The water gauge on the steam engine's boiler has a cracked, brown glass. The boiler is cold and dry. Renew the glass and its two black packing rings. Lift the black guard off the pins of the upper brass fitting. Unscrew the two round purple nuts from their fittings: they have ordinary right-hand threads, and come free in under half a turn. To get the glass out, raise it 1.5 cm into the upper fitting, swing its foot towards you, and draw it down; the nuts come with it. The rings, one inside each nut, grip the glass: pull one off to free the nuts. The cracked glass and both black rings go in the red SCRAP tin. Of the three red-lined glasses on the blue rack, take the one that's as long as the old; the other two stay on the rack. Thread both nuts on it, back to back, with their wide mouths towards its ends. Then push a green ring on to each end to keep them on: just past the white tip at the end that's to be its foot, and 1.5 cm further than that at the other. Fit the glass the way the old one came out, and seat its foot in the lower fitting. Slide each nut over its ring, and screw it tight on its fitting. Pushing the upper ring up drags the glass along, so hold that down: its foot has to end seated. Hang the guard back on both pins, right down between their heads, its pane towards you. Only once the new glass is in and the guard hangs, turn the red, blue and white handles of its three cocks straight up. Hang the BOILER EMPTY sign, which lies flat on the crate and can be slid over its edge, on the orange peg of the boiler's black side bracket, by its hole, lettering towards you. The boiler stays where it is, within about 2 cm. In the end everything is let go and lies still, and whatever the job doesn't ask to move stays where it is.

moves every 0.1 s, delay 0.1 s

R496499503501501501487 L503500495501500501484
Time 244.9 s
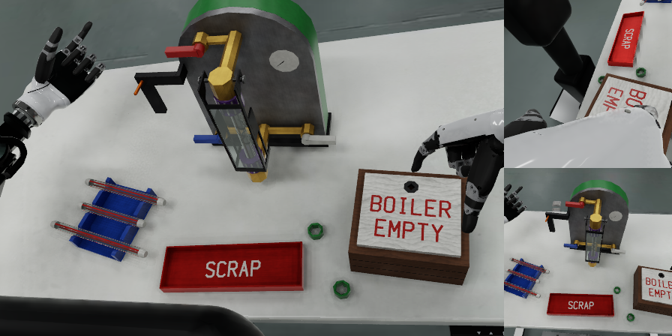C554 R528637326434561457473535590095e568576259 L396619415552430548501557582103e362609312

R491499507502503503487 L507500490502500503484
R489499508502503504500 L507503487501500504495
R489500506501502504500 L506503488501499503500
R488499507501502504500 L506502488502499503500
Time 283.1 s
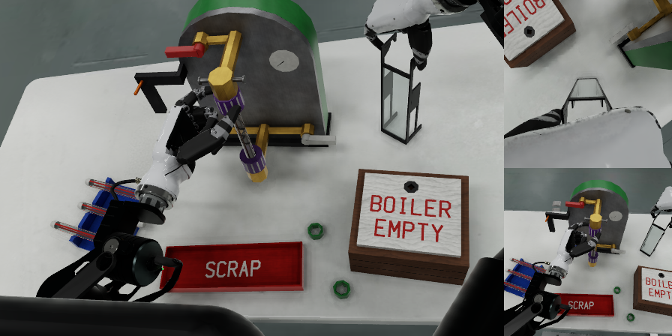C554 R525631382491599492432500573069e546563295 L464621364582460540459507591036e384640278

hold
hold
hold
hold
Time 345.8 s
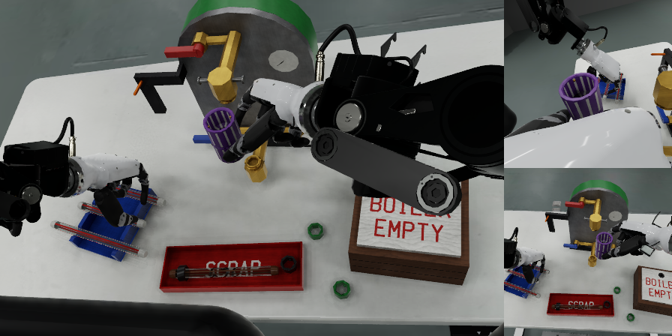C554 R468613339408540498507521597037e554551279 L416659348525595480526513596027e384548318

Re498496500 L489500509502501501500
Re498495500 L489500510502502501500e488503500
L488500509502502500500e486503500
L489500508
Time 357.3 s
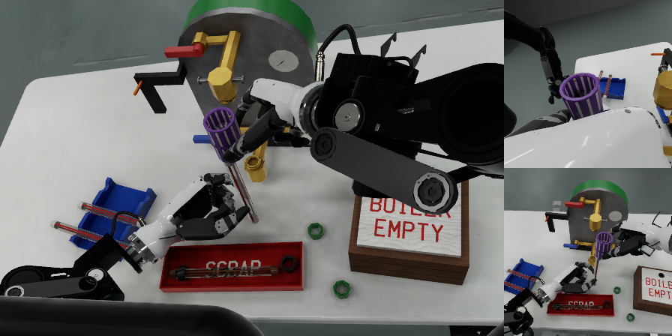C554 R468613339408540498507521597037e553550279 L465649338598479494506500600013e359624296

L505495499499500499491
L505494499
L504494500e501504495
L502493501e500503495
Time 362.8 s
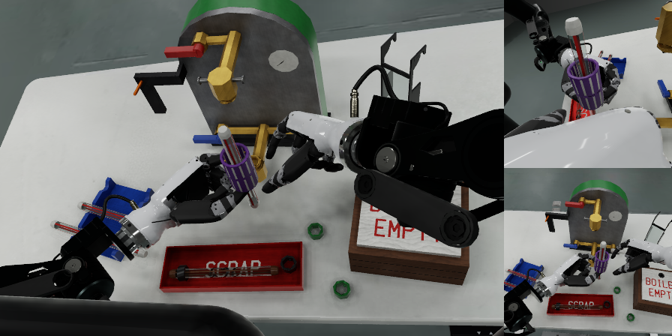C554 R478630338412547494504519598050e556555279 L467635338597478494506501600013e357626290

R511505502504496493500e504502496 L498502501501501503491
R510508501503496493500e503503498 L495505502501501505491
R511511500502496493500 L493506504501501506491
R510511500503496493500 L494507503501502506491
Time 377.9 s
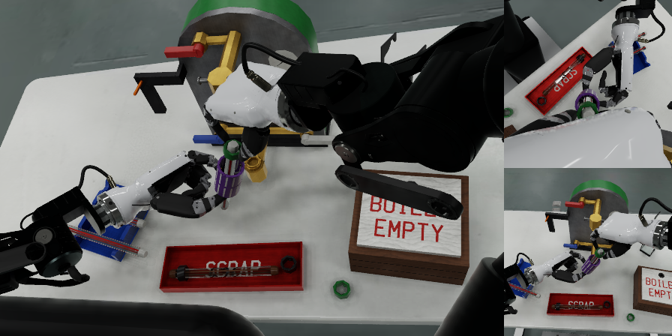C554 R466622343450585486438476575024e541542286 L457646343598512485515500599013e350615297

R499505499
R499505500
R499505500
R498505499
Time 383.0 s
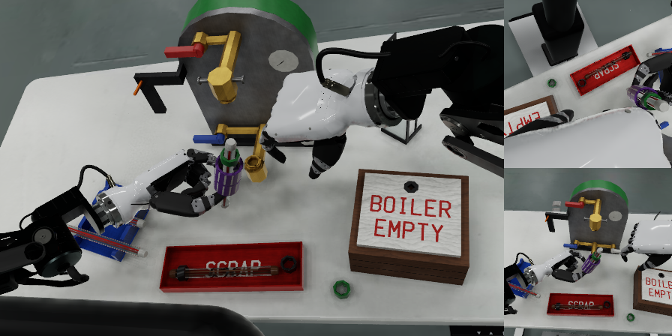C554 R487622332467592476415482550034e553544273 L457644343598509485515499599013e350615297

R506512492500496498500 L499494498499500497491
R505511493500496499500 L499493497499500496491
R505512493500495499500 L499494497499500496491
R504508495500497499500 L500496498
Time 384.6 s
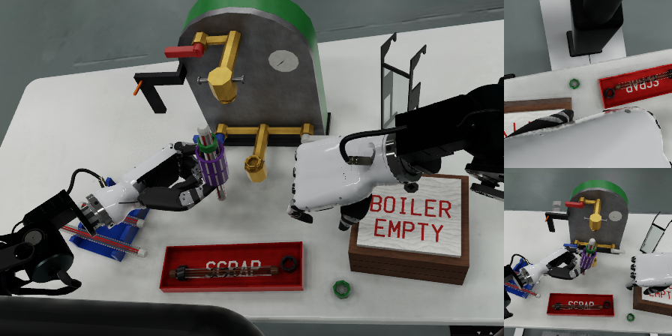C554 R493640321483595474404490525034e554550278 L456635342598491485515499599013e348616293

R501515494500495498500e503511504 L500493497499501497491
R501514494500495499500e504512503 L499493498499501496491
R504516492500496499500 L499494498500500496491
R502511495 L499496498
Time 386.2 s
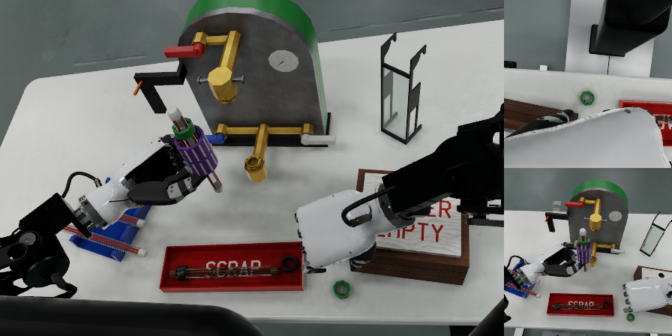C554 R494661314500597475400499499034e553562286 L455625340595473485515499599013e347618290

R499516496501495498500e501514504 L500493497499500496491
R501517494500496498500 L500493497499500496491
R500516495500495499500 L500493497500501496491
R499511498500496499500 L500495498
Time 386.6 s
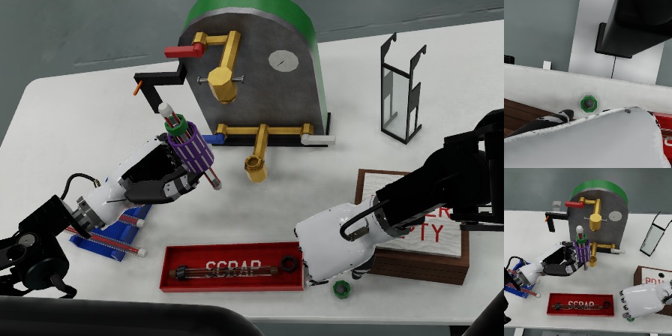C554 R494667313504597477400502491034e553566289 L455622339594468485515498599013e347618290

R499505498 L500493498499500496491
L499488498498500493491
L499485496499500492491
L500490497499500494491
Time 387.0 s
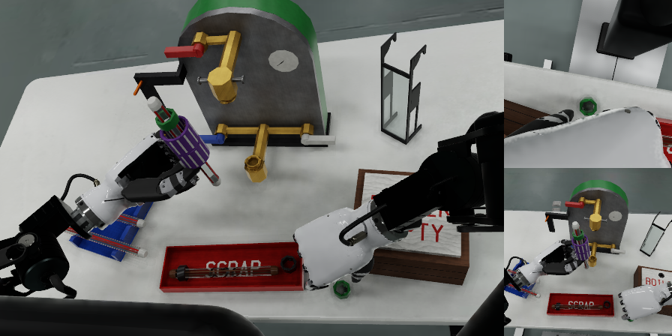C554 R494668313505597476401503490034e552567290 L455618339591461486515498599013e347619289

L500490497499500494491
L499487497499500493491
L499485496499501492491
L500489496499501494491
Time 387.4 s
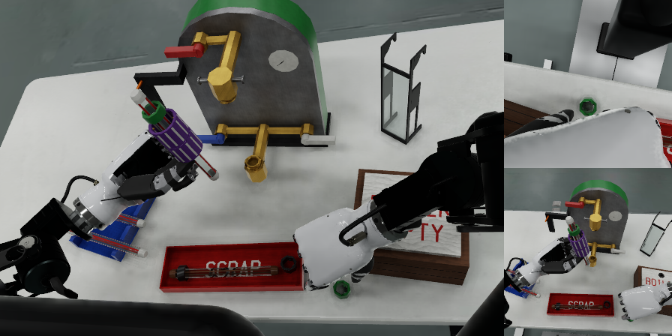C554 R494668313505597476401503490034e552567290 L454614338587453486515498599013e348620288

L500490497499500494491
L499487497499500493491
L499485496499500492491
L500489497499500494491
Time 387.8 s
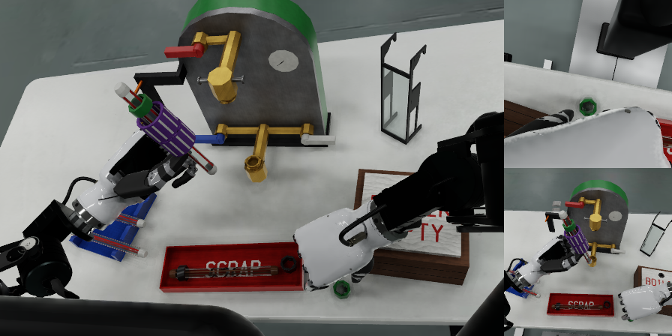C554 R494668313505597476401503490034e552567290 L454609337583445487514498599013e349622287

L500490497499500494491
L499487497499500493491
L499487496499501493491
L499489496499501494491
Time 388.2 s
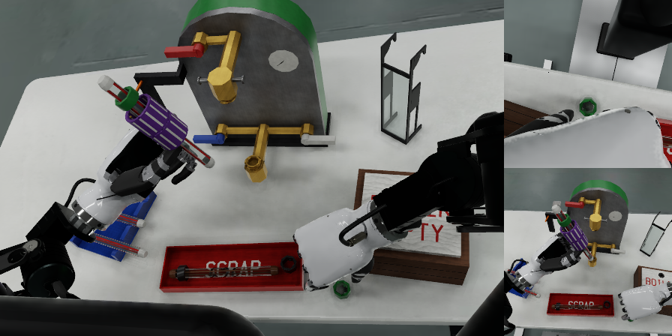C554 R494668313505597476401503490033e552567290 L454604336578438488514498599013e350624285

L500490497499500494491e506509492
L500490498499500495491e507510491
L500492497499501495491
L499492497499501495491
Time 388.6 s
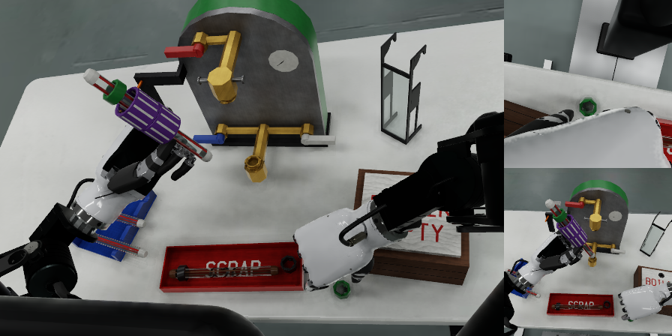C554 R494668313505597476401503490033e552567290 L453601335573433488514498599013e352626284

L499493498499500496491
L500493498500500497491
L500494498500500497491
L499495499499500497491e506507492
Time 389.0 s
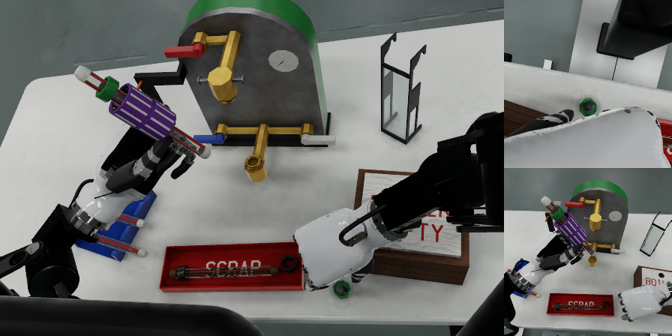C554 R494668313505597476401503490033e552567290 L453598335570430489514498599013e353627283

L499495499499500497491e506508491
L500496498
L500496498500500498491
L500496498500500497491
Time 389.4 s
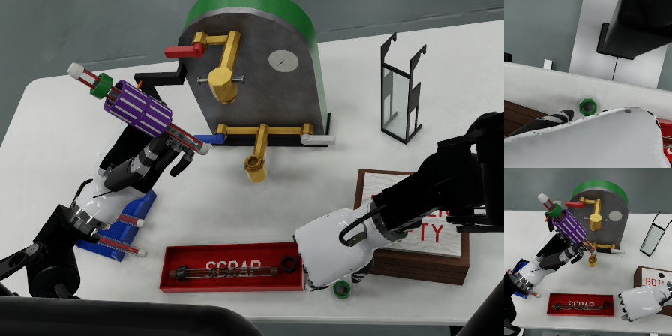C554 R494668313505597476401503490033e552567290 L453597335568428489514498599013e355629281

L500496499
L500496499499500498491
L500496499499500498491e505505494
L500496498500501497491e506506493
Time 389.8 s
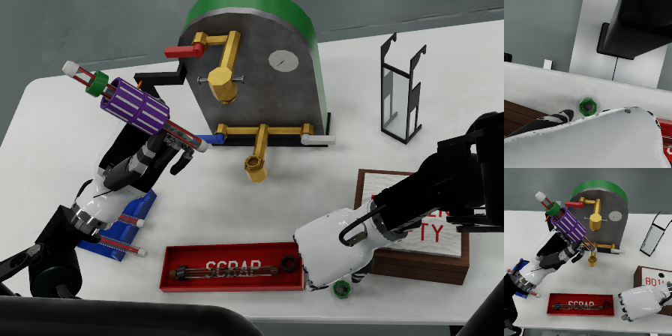C554 R494668313505597476401503490033e552567290 L453595335566426490513498599013e356630280

L500496498500501497491
L499497499
L499496499499500498491
L499496499
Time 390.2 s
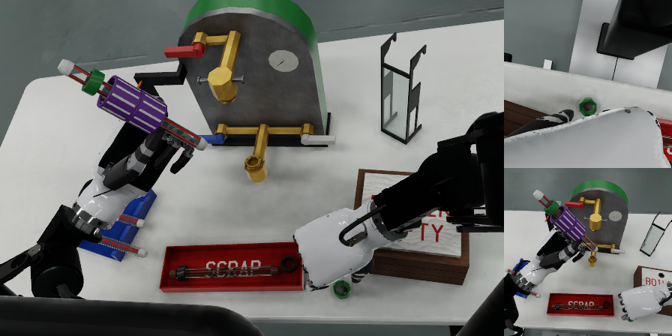C554 R494668313505597476401503490033e552567290 L453594334564424489514498599013e357631279

L500498499
Le503503496
Le503503496
hold
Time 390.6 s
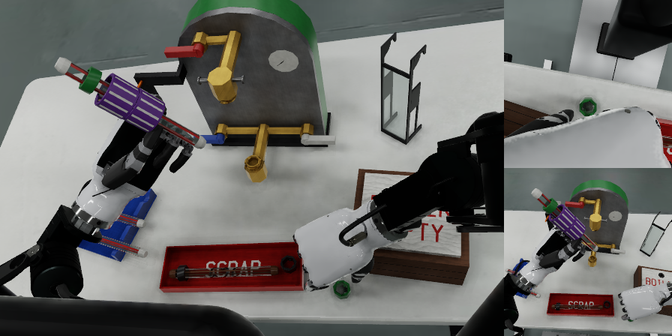C554 R494668313505597476401503490033e552567290 L453593334564423490514498599013e357632278

hold
hold
R500503500
R500506500
R500506500
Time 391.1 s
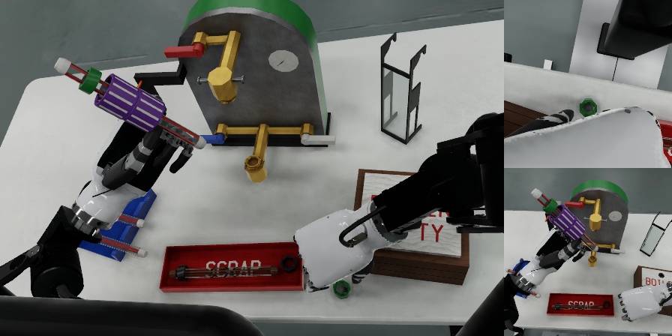C554 R494669313505597476401503490033e552568290 L453593334563423490514498599013e358632278

R500506500
R500505501
R499503500
R499503500
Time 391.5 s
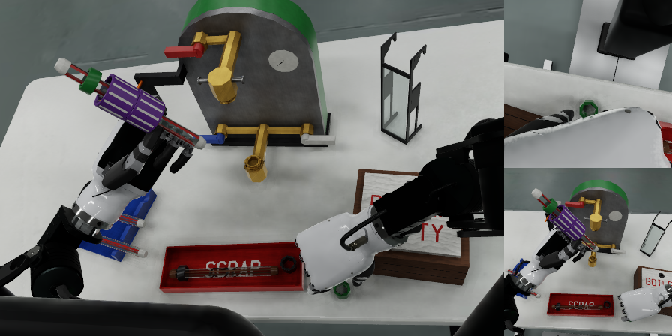C554 R494671313505597476401503490033e552570291 L453593334563423490514498599013e358632278

R500503500
R500504501
R500504501e503506498
R499503500e503506498
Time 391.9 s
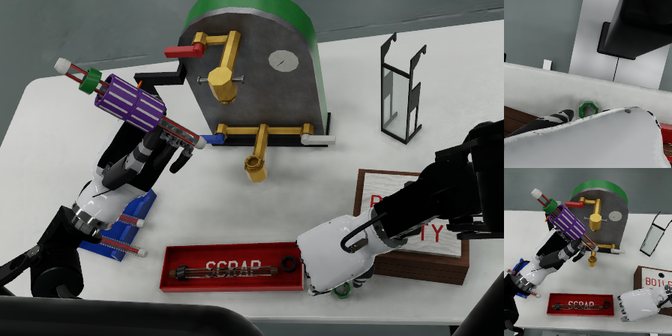C554 R494672313505597476401503489033e551571291 L453593334563423490514498599013e358632278

R501504500
R501504501
R500503501
hold
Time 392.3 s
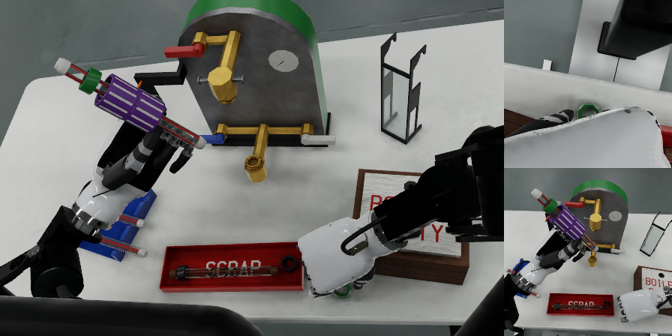C554 R495674312506597476401503490033e552573291 L453593334563423490514498599013e358632278

R499502501
R499503502
R499503501
R499502501
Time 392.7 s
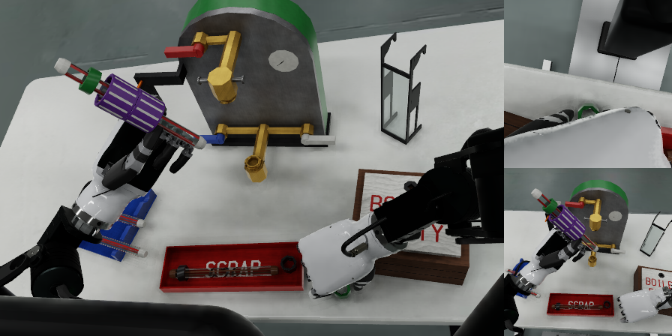C554 R495675313506597476401503490033e552573291 L453593334563423490514498599013e358632278

hold
hold
R500499501500501501477
R500499501500501501477
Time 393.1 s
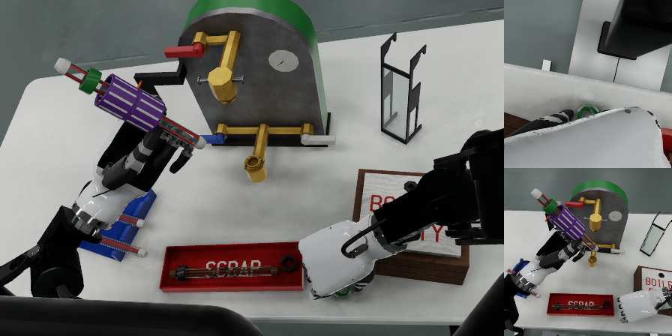C554 R494676312505597476401503490023e552574291 L453593334563423490514498599013e358632278

R500500501500501500491
R500499501500500500491
R500499501500500500491
hold
hold
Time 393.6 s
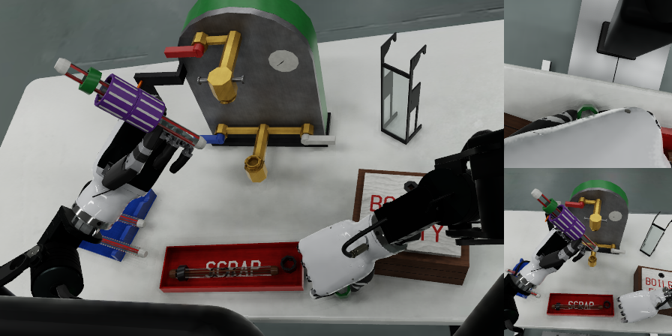C554 R494675313505597476401503490023e552572291 L453593334563423490514498599013e358632278

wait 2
R500485500
R500470500
R500472502496506499490
R501481503492513497490
R500486502490515496490
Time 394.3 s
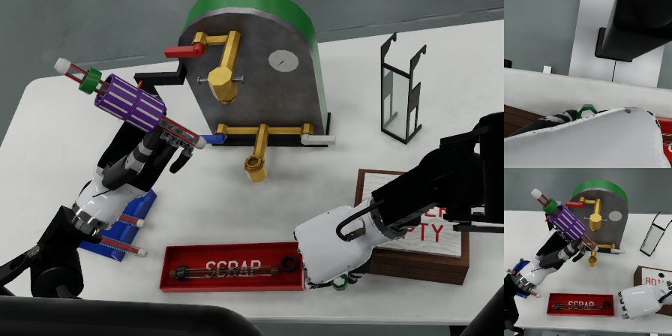C554 R494666313504595468400504500023e553567289 L453593334563423490514498599013e358632278

R499486502489515497490
R499486502490515499490
R499486503491516500490
R499486503491516500490
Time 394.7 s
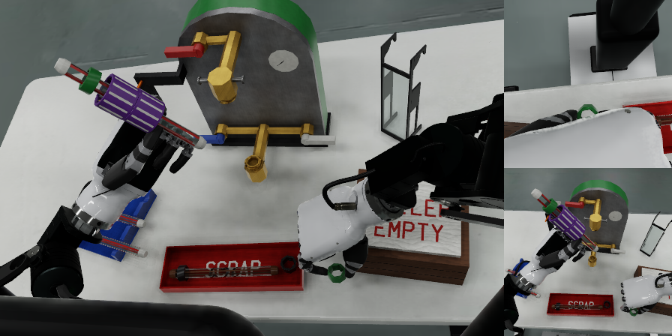C554 R493660314496589454403508523023e553564288 L453593334563423490514498599013e358632278

R498486503491516501490
R497486503491517503490
R498486503492517503490
R498485504493517504490
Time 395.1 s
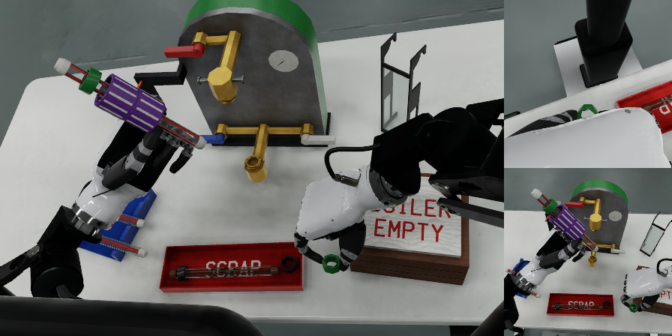C554 R492654315480581445411509545023e555562285 L453593334563423490514498599013e358632278

R497485505493517506490
R497486505493517507490
R497486504493517507490
R497486503494516508490
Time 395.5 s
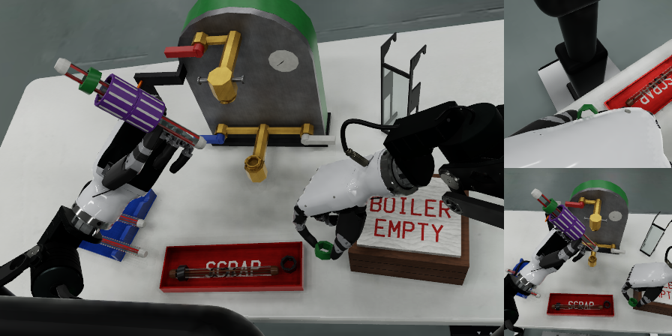C554 R490648318458572445425506566023e558561280 L453593334563423490514498599013e358632278

R497486503495516509490
R497486504494516511490
R496486504495515512490
R496487503495514512490
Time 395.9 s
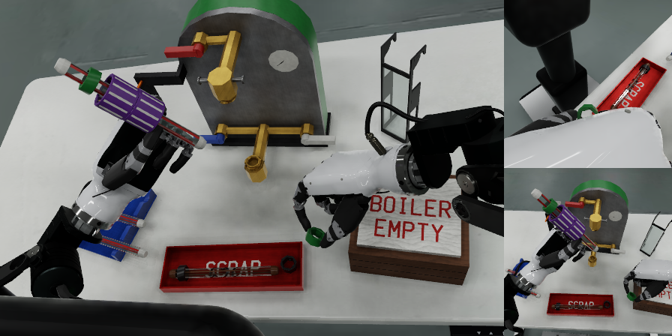C554 R488641320436560452441501581023e561562274 L453593334563423490514498599013e358632278

R496487503495514513490
R496487504495513514490
R495488503495512515490
R495489503495511515490
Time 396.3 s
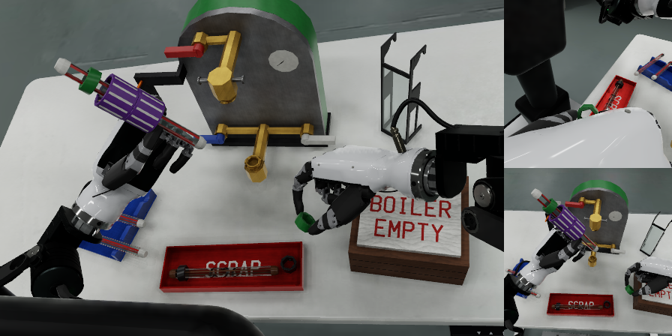C554 R486635323417542463458496591023e563564271 L453593334563423490514498599013e358632278

R495489503495511515490
R494489503495510516490
R494490502495508517490
R494491502494507517490e504519497
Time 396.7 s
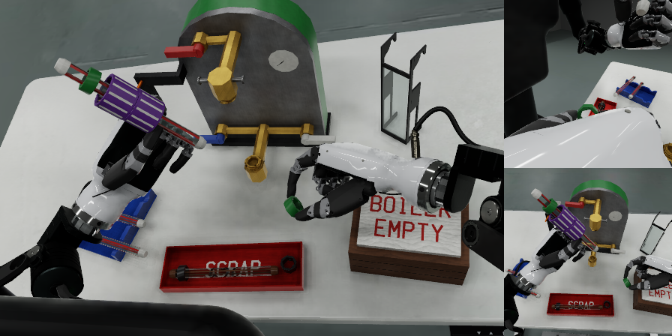C554 R483629325405519475473493596023e565568269 L453593334563423490514498599013e358632278

R493492502494507517490e504522497
R495496499492507518490
R493495501493506518490
R492494502493504518490
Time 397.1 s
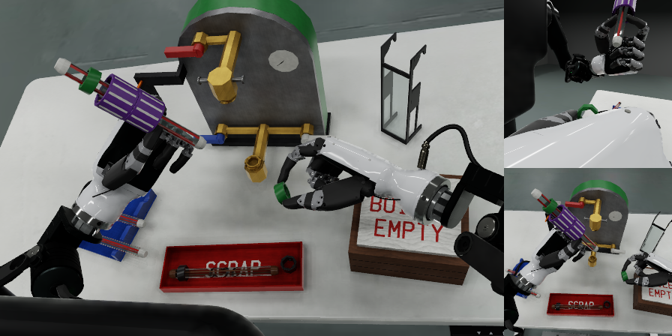C554 R481624327402492484485494599023e566576269 L453593334563423490514498599013e358632278

R491493501493503518490e500528499
R491493501492503518490e500532494
R493500499489503518490
R492499500490502519490
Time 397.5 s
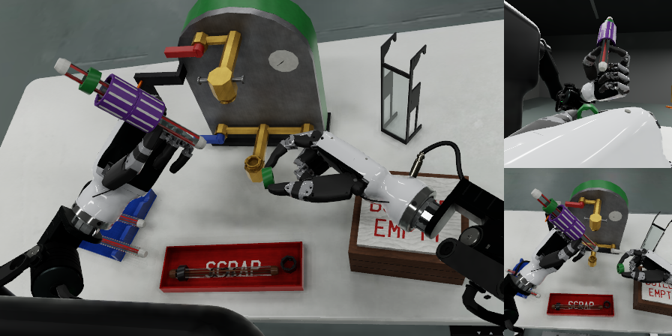C554 R478619329407465491490499600023e565587268 L453593334563423490514498599013e358632278

R491497500491502519490e495538490
R491499499489501518490
R491499499489500518490
R490494501491499519490e489532493
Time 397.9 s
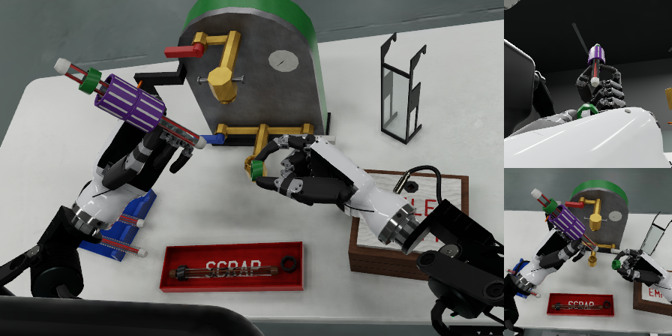C554 R475615331419441497491508599023e563599266 L453593334563423490514498599013e358632278

R490496501490499519490
R490498500489498518490
R489495501490498518490
R489494501490497518490e484529490
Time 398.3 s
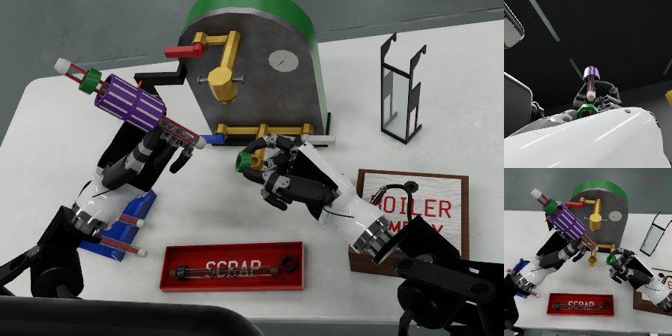C554 R472613332437422506486519597023e558609264 L453593334563423490514498599013e358632278

R489495500490496518490e483530488
R491501498491497512490
R493500499494498508490
R496498499496499506490e491514489
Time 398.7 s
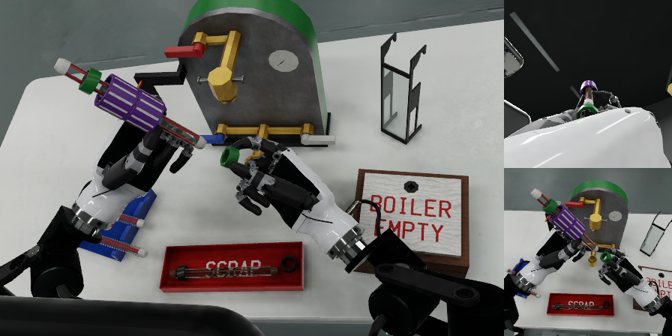C554 R468611333452413512478526594023e553618262 L453593334563423490514498599013e358632278

R496499499496499506490e489517486
R495502498495498507490
R495500499496498506490
R497500500498499503490
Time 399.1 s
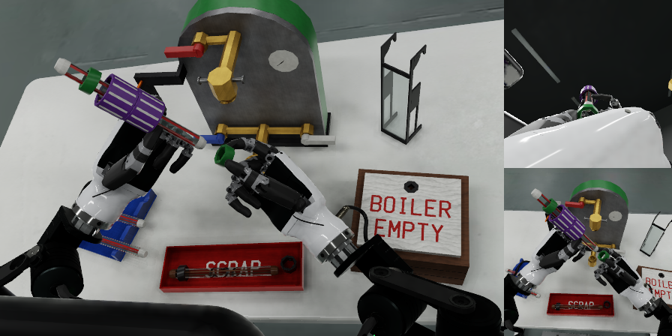C554 R467611333459410516474528592023e550622259 L453593334563423490514498599013e358632278

Re495507492
Re496506492
R499502498
R499501498
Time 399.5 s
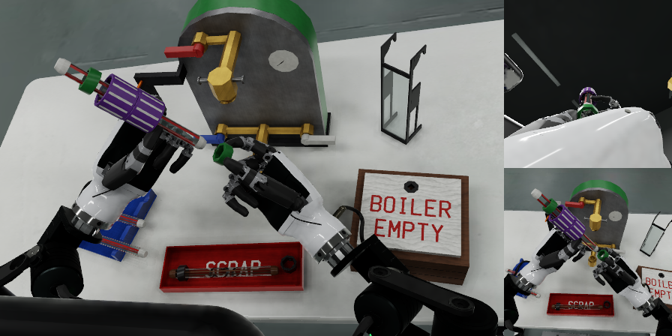C554 R467611332460410516473529592023e549623258 L453593334563423490514498599013e358632278

hold
hold
hold
hold
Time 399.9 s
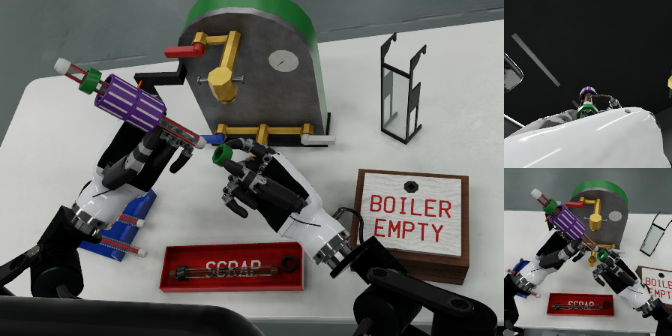C554 R467611333460410516473529592023e549623258 L453593334563423490514498599013e358632278

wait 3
R499499500
R498497500
R497497501499501500490
R498497501e494508489
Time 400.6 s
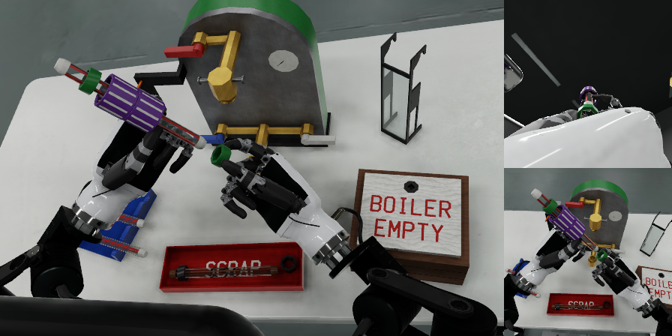C554 R466610333460410517473529592023e548624257 L453593334563423490514498599013e358632278

R498497501e492509487
R497500499498500500490
R497498500
R498497501
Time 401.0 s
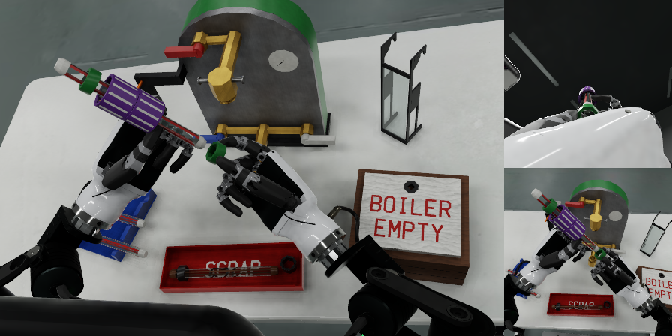C554 R465609333459410518474530592023e546626254 L453593334563423490514498599013e358632278

R499497501499501500490e496504494
R499496501e496504493
R497498500
R497498501499501499490
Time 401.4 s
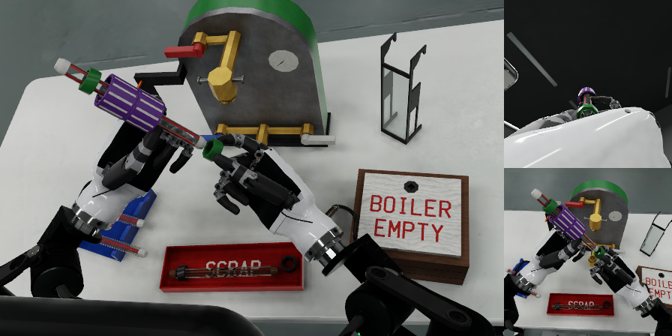C554 R464608333459411519475531592023e546627253 L453593334563423490514498599013e358632278

R498497501
R498497500
R498498501
R498497501
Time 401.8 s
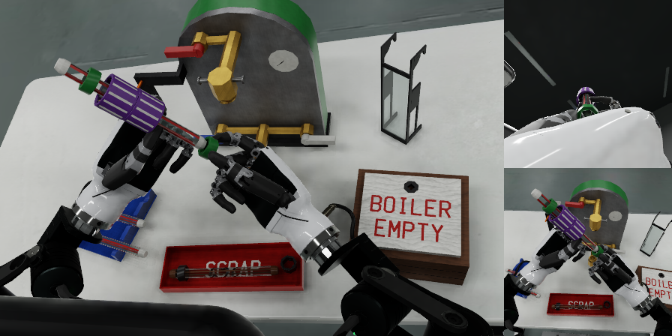C554 R464607333459411520476532592023e545627253 L453593334563423490514498599013e358632278

R498496501
R498496501
R497496501
R497496501
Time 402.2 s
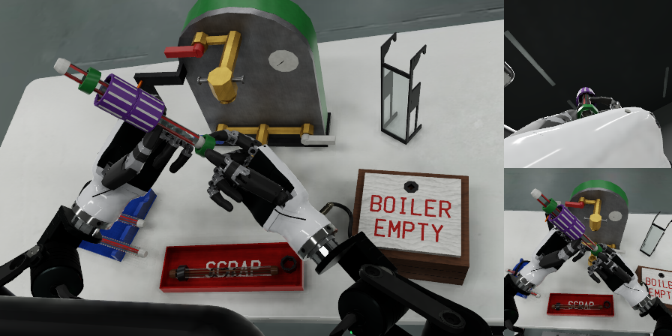C554 R463606333459411520476532592023e545627253 L453593334563423490514498599013e358632278

R497496500
R497497500
R496496500
R500500500
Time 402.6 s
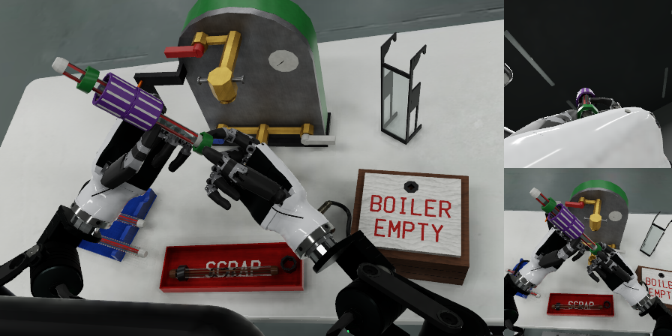C554 R462605334459411520476532592023e545627254 L452593334563423490513498599013e358632278

R500500500 L502501499
L501501499
hold
hold
